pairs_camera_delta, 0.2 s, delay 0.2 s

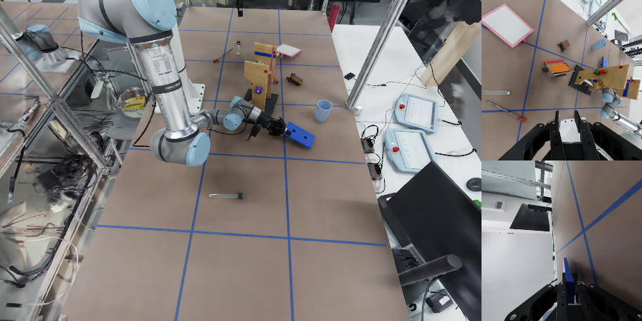R 238 -134 1258, 87 50 2, -28 45 84, 15. L -2 -817 1388, 6 88 46, 12 45 -88, 35. Camera 1008, 0 -58 -82

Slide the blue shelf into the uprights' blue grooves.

R: position x=+0 y=-28 z=-40 rotation rx=-0.1 ry=+0.0 rz=+0.0 grip=-15 | L: position x=+0 y=+0 z=+0 rotation rx=+0.1 ry=+0.0 rz=+0.0 grip=-1
